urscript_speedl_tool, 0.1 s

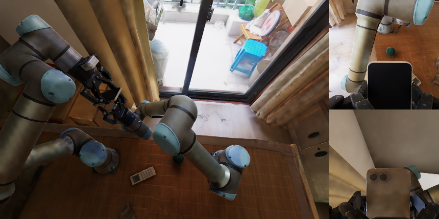R -249 565 354, -53 -82 22, -23 -11 -97, 88. L -208 534 346, 54 82 -21, -24 -10 -97, 72. Camera 1349, 2 88 47, 100 -2 0

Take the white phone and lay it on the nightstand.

speedl(in_tool([0.000, 0.000, 0.000, 0.00, 0.00, 0.00]), a=5) # right
rq_move(0) # right
speedl(in_tool([0.000, 0.000, 0.000, 0.00, 0.00, 0.00]), a=5) # left
rq_move(165) # left
